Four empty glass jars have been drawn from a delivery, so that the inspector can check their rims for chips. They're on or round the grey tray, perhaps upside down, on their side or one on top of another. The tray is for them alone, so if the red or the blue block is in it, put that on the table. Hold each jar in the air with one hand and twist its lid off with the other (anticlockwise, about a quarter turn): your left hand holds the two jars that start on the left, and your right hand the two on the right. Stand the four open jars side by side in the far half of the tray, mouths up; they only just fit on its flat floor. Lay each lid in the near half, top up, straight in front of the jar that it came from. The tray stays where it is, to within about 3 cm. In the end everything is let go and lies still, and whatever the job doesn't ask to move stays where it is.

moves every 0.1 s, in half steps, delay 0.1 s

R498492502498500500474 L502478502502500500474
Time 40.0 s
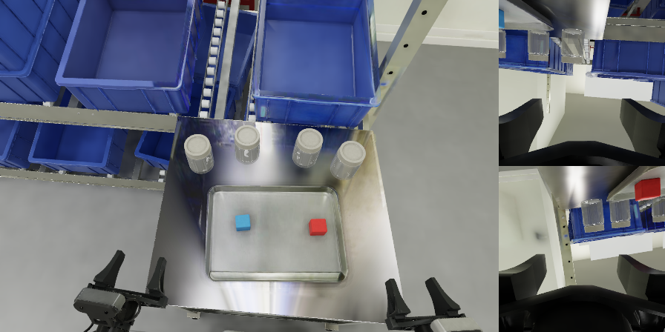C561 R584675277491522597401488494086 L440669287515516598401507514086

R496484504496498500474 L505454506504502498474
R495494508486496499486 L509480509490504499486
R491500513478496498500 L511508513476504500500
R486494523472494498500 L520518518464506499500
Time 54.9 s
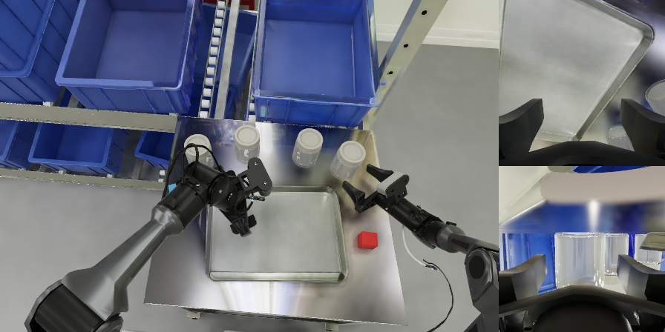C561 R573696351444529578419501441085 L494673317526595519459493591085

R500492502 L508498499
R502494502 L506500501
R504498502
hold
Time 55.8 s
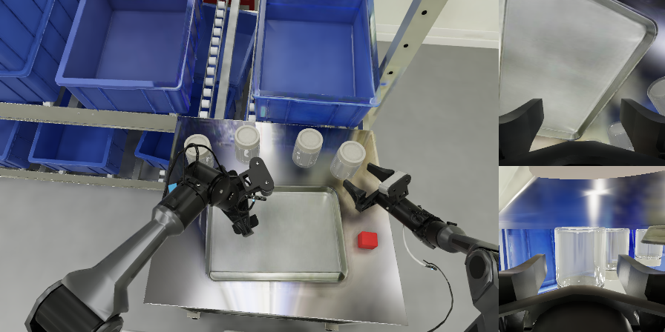C561 R573695351444527578419500442085 L495672317527594519459493591085

R480508528 L519490492504516498500
R471512537498502500500 L527486490506522495500
R465514541 L535484485508530495500
R467514541 L541482482512536497500
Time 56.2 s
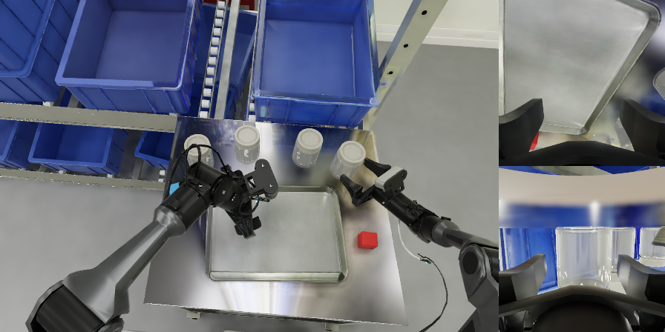C561 R571695356444526579418500442085 L498671316530594519467492594085

R473512537 L546480480514540497500
R477510530 L548480480514544495500
R482506520 L548480478514544495500
R487504513 L548484478512546495500
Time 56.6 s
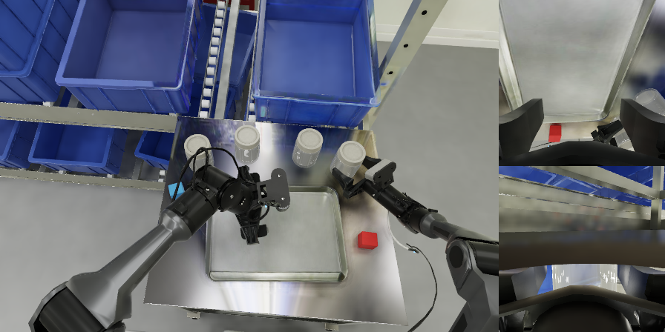C561 R567697362444526579418499443085 L506667312537591517493484598085

R491502507500500498473 L548486476512544497500
R494500505500500498473 L548486474512546497500
R496500502500500498484 L542488472510542497500
R496498502500500498484 L536490473508538497500
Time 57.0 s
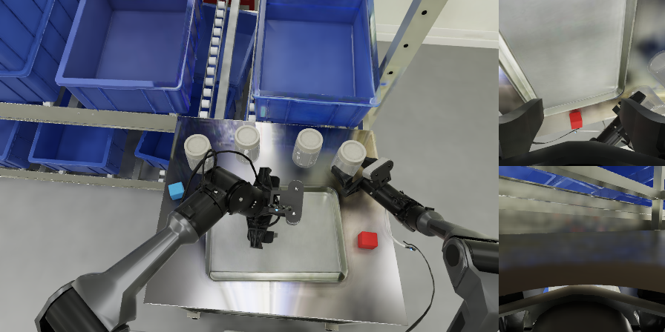C561 R566698363445526579418499443074 L513665309542589515514477596085

R492478501504498498484 L530494475504532498500
R490458499506496497490 L524494480502528498500
R481436492508492497490 L522496482502524498500
R475416484510490497490 L519496482502522498500
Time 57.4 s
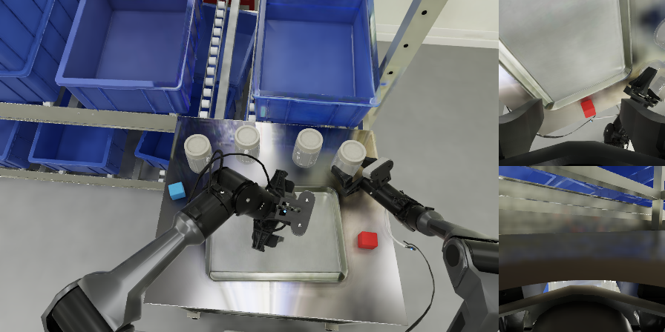C561 R566697363445527579418499443074 L518663307546588512531471591085

R455416466514480495490 L517498482500518498500
R437426449515472493490 L515498483500516498500
R437444447513470493490 L511498485498512500500
R432456440513468491490 L509498485498510500500
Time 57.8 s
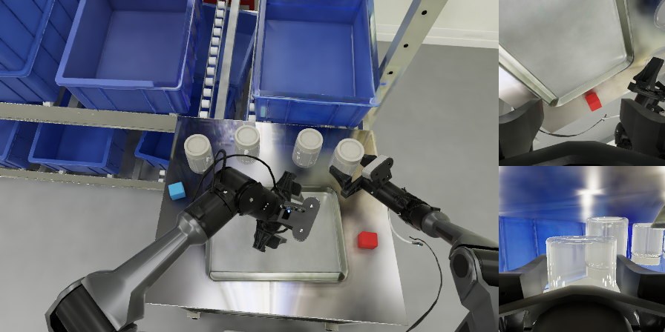C561 R560689357437527573425504434074 L521662306548587510540468586085

R432458434515466489490 L509500487498510498500
R440460439515470491490 L507500487496508498500
R442464437515468491490 L507500487496508498500
R442468431515466489490 L507500487496508498500
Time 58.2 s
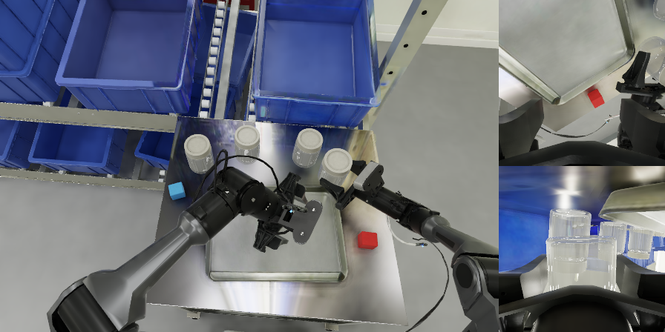C561 R551687348428528563437510423074 L522661305549587509544466583085

R448472438513470491490 L507500487496506500500
R446476434511468491490 L507500487496506500500
R444480431511468489490 L507500487496506500500
R453482440509472491490 L505502490498506500500
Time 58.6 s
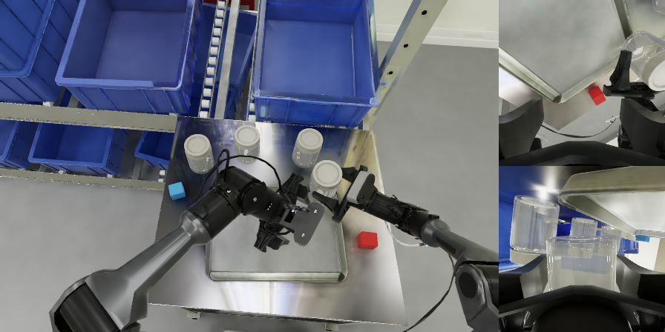C561 R543685338420531551452517414074 L523661305550587508547466581085

R450484436509470491490 L503502490
R446486433509468491490 L501502492
R453488442507474491490 L501502492
R450490438509472491490 L501502494
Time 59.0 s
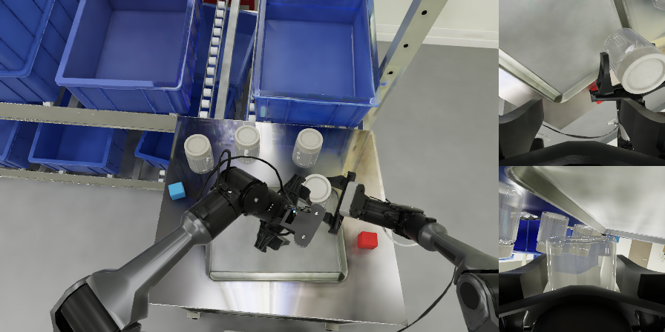C561 R536685329415534540466521409074 L523661304550587508548465580085

R455490440507474491490 L501502494496502498500
R457492442507476493490 L501502494
R468492459506482495490
R475492464506486497490
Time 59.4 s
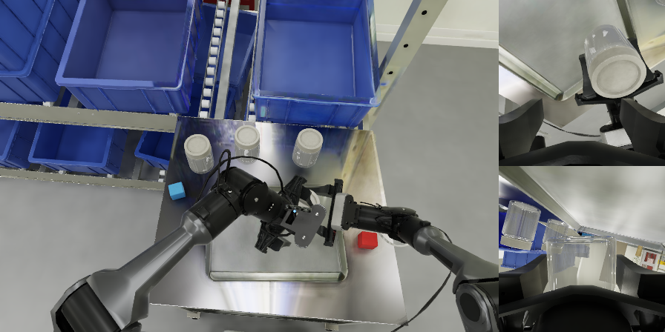C561 R529684320412538527482526405074 L524661303550586506549466580085

R479494470504488498490 L496502500
R479494470504490498490 L496502500
R481494472504490498490 L498504500500502502500
R484494475504492498490 L498502500
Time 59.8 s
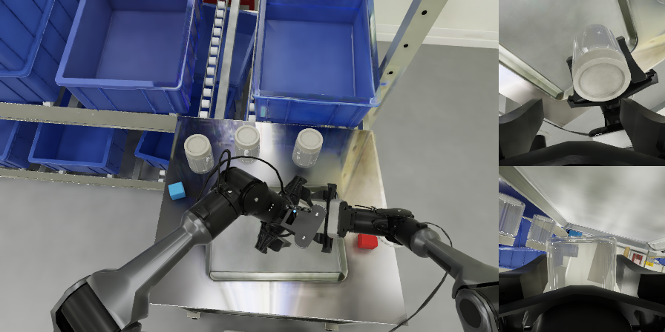C561 R526684316411539523488528405074 L524661303550586506549466580085

R486496479502494498490
R488496481502494498490
R490498483502494498490
R490498483 L500500502
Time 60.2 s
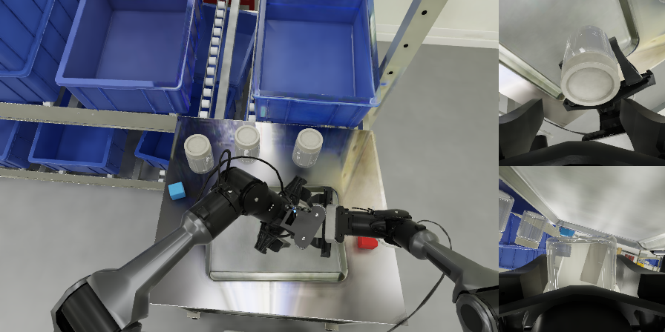C561 R524684313411541519494530405074 L523661303550586505550466580085

R493498489
R495498492
R496498496
R498498498
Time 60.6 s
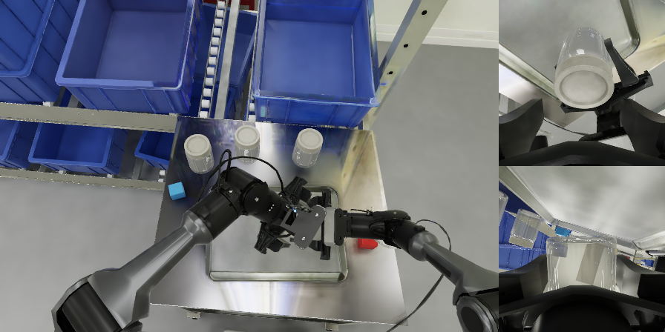C561 R524684311411541517495530405074 L523661303550587505550466580085

R498498498
R498498500
hold
R498498502
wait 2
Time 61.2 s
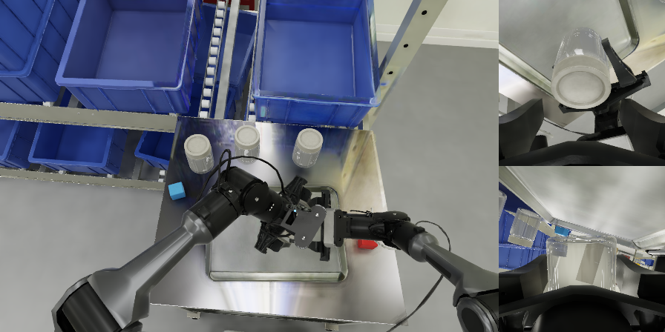C561 R523684311410541517495530405074 L523661303550586505550466580085

hold
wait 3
L502510502
L503518506502502500500
L505530510
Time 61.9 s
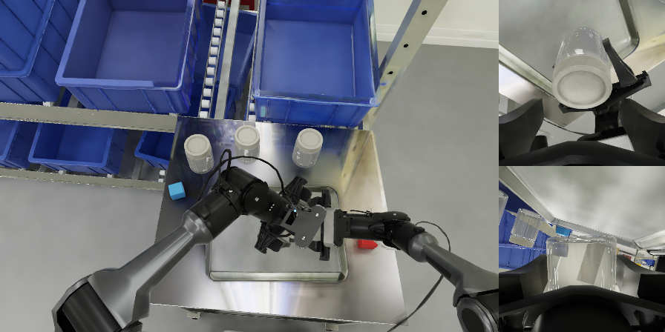C561 R523684311410541518494530405074 L523661303550587505550466580085

L507538511
L509540511
L509534511
L507524507
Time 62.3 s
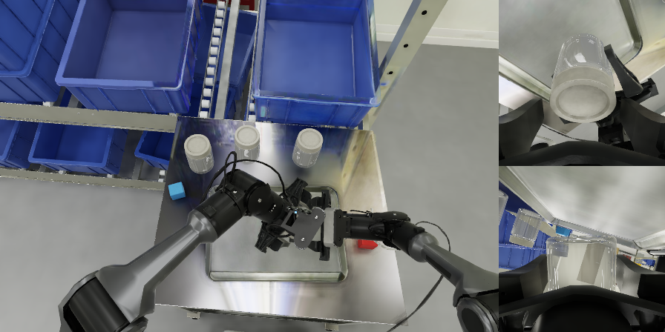C561 R523684311410541518495530405074 L524667305549587505552466578085

L507516505
L504510502498498496472
L504506500498498496472
L502504500498498496485
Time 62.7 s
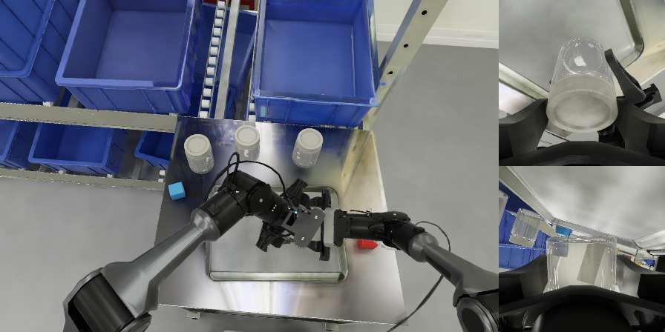C561 R523684311411541518494530405074 L525669306549587505552466578073

L502502498498496496486
L502502498498496496486
L502502498498496498486
R500496500502502502490 L504494500497488494490
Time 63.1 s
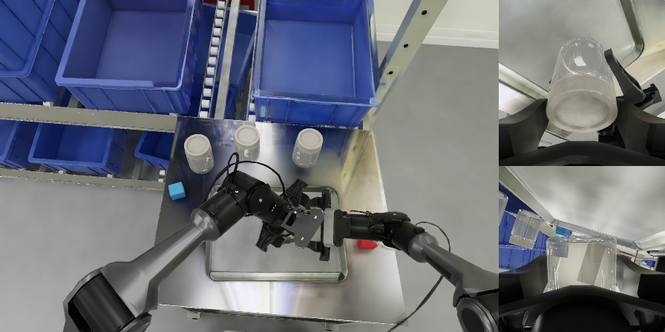C561 R524684311411541518494530405074 L525669306549587505552465578072

R500494498504506504490 L504488500495478490490
R498494498505512506490 L504488502493464487490
R498492500505518508490 L507486505490452483490
R498492504505522510490 L505486512490446481490
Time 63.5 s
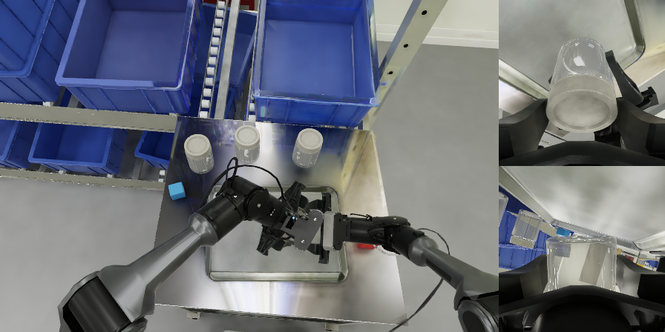C561 R523684310411540522490531405074 L525670304551585508544465583072

R501492506505524510490 L506486518490442479490
R499490506505522510490 L506486520492442479490
R498492502507520509490 L504486518494450480490
R496492496507518509490 L501486514497454484490
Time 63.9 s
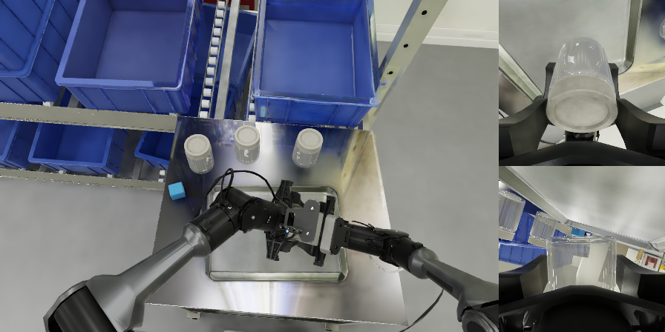C561 R524684311414536536475532409074 L525669306555581519512470595072

R496490496507516509490 L501486514499456484490
R494490497509516509490 L501482514501456484490
R494488497509516509490 L503480516502458482490
R494486497509516509490 L503480514502458482490
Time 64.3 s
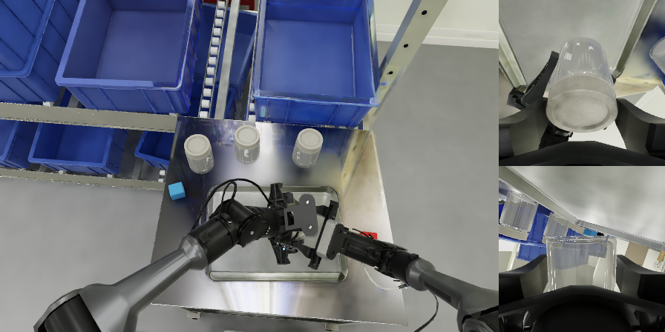C561 R524684311418532547463533413074 L525669306555578529485475596072

R494484499509516511490 L505478514502460482490
R494486499509516511490 L505476514502460482490
R496486500511516511490 L507476511502460482490
R496486500511516509490 L507476509501462484490
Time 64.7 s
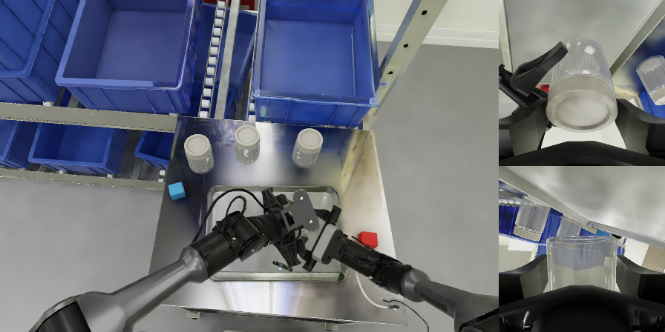C561 R524684311423528558451533419074 L525669307552576538459483590072

R496488500509518509490 L505476508501462484490
R496488502509514509490 L503478508501468488490
R494488503509512509490 L501480506503472490490
R492486501509504507490 L500476504506486495490
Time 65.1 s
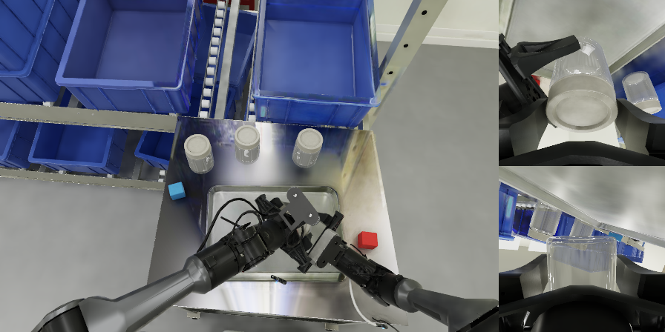C561 R525685312430525567442534426074 L525669307548575546439492578072

R490488499507498505490 L498474502508496499490
R490488499507494505490 L496470500510504503490
R490488499505494506490 L496464498510506505490
R490488499505494506490 L496462498510506505490
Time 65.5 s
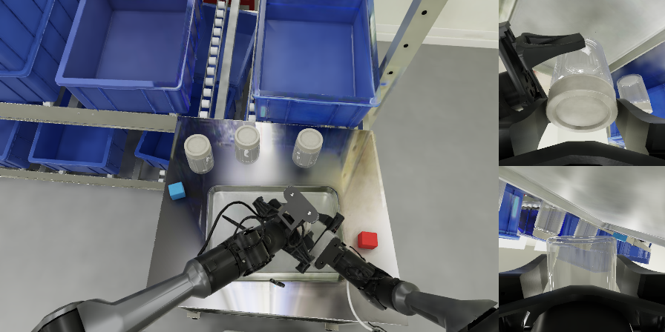C561 R525684312431525568440534427074 L524668306547575547435493576072

R492490499504494504490 L496464498510506505490
R494492501 L496466498510506503490
R496494500 L496466500510504503490
R496496502 L498466500510504503490
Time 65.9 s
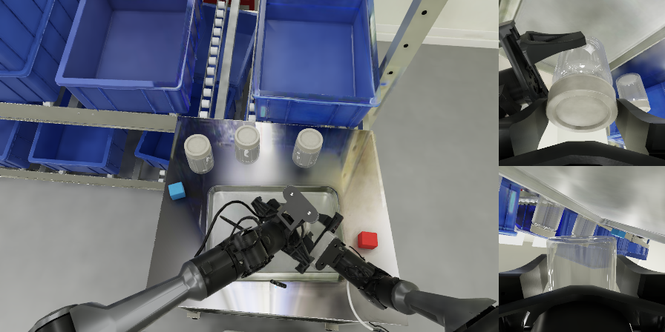C561 R524684311430523567441534427074 L523665305546576546435493576072

R496496500 L500470504512506503490
R496498498 L505472506512506501490
R496500496 L507474507514506499490
R496500496 L507474509514506499490
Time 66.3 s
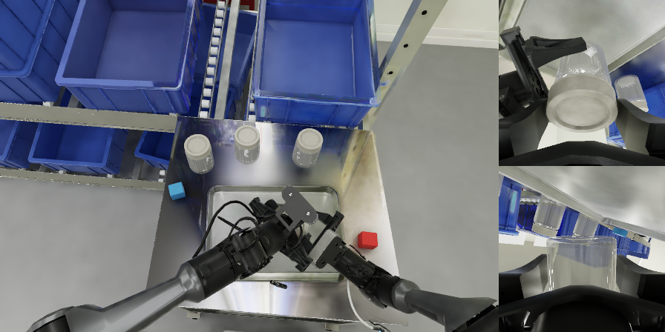C561 R524683312430522568440533427074 L522664304545576546435493576072

R498500496 L507474509514506499490
L507474509512506499490
L507476507512506499490
L507480507510504499490
L507486505508504499490
L506492503
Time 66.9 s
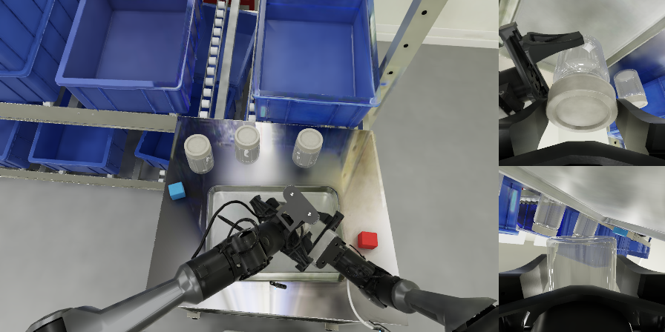C561 R524683312430522568440534427074 L523662305546575548437489577072

L504496502
hold
hold
hold
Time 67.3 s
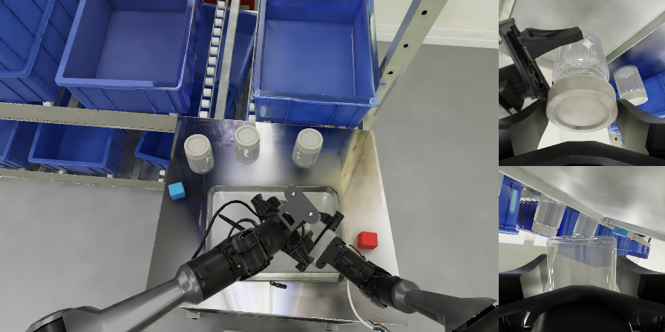C561 R524683312430522568441534427074 L523661305546574549437489577072

R506504501498500500490 L488502497498496502490
R510508505496502500490 L475502494496494502490
R517512507494502503490 L454508484493490507490
R521516510492502503490 L434518476489486511490
R527522512490502503490 L432546462481486518490
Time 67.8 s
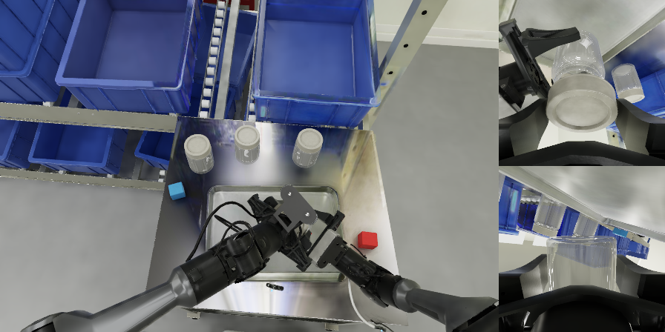C561 R525683313430522568441534427074 L520659304546574550436489576072

R531528511488502503490 L441566451478486520490
R529526511488502503490 L455574448478488520490
R530520517489502507490 L472584450476488520490
R530516523487502509490 L484592453474488522490
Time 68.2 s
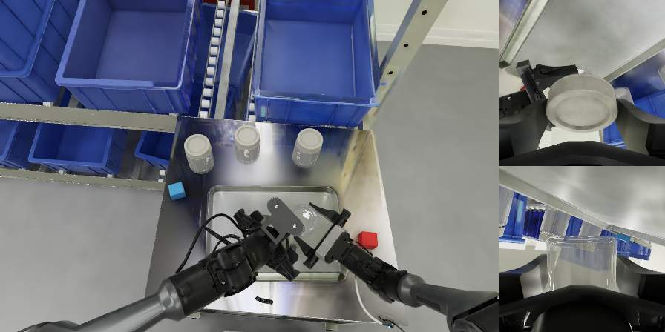C561 R530687315430525567440530426074 L513666296538581545432492573072

R531510531487502511490 L490602455472488523490
R522506526491502509490 L487592465476490522490
R525504534489500511490 L500594472476486520490
R530504544485498511490 L516594477474482518490
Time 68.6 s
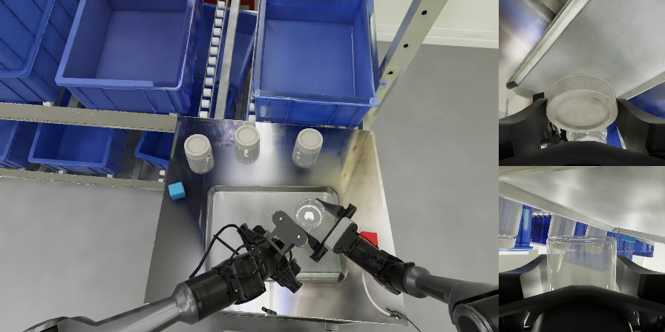C561 R534687319429525566438524425074 L515675292533586539431494572072

R526504540485500511490 L514584481477484516490
R510490547483498512490 L518578496479482514490
R495478559483496514490 L523574512481478512490
R494482549485496511490 L515560511485480509490
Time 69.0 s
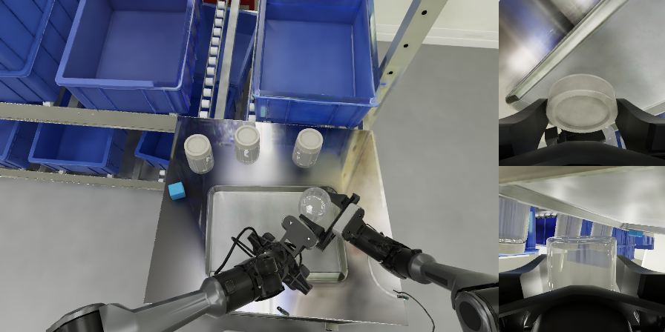C561 R536685327425523562439515422074 L521686291527590533426497567072

R473490533485496511490 L508554519487480507490
R448498521483494512490 L506548528488480503490
R447500517485496509490 L506542528490484503490
R447516509489498509490 L492552519491486507490
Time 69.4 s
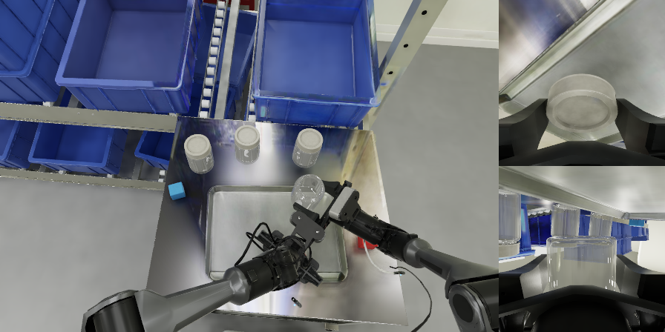C561 R529683331421522557443507418074 L526692295525591532422500562072

R452532504493500509490 L479562510493490509490
R466548505495502508490 L474564504493492509490
R481550508499504506490 L472560500495494508490
R493540511500506504490 L470550497495494510490
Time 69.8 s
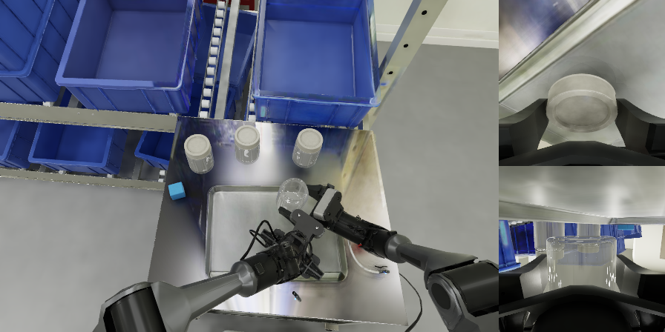C561 R522691330419523553445501416074 L527698297525591532420501560072

R497530512502506504490 L470540497495494510490
R499516510502504504490 L472532496495494510514
R499506510504504504490 L471526494495496510511
R501498510504504504514 L471524494495496510507
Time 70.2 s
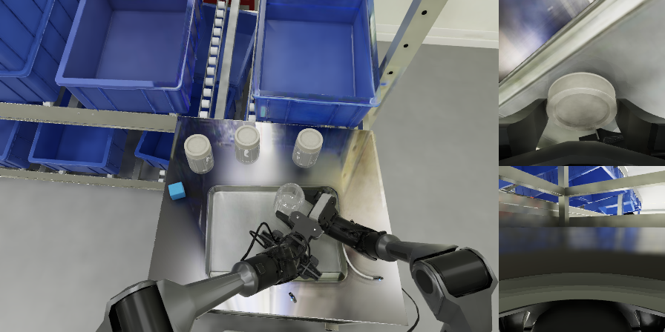C561 R521697330419523554445501417074 L527700297526591532420501560082

R501494508502504502512 L469524495495496510500
R501494508502504502510 L469524495495494512500
R503502506 L469524495495494512500
R504504504 L474520496495496510500
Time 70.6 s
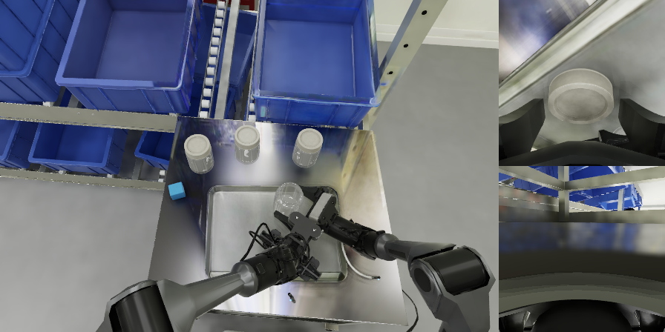C561 R521695331418520554445502417085 L526701297524592532420500560082

R504506504498504498500 L480516496495496508500
R504506502 L486510497497498506500
R504506502 L490492497
R502508500 L496474496
